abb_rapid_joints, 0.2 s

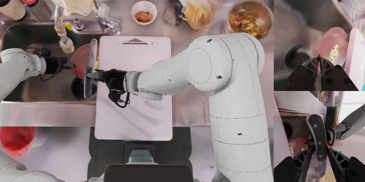R joints -163 99 112 -101 22 8 -50, 356 200 124, 21 91 -34, -3 36 93, 37. L joints 21 -25 18 -69 -127 41 -10, 448 316 -15, 27 -51 -82, 21 -80 57, 3. Camera 140 11 861, 21 1 -98, 1 -100 -1
T_ROB_R: MoveAbsJ [-162.7,99.5,111.7,-101.0,22.1,8.3,-49.9], vmax, fine, tool0;
T_ROB_R: g_MoveTo 36.9;
T_ROB_L: MoveAbsJ [20.9,-25.5,18.4,-69.4,-126.8,40.8,-10.3], vmax, fine, tool0;
T_ROB_L: g_MoveTo 3.4;

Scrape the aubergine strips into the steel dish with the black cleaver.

T_ROB_R: MoveAbsJ [-161.0,98.8,112.0,-102.8,22.2,8.2,-50.0], vmax, fine, tool0;
T_ROB_R: g_MoveTo 0.0;
T_ROB_L: g_MoveTo 0.0;
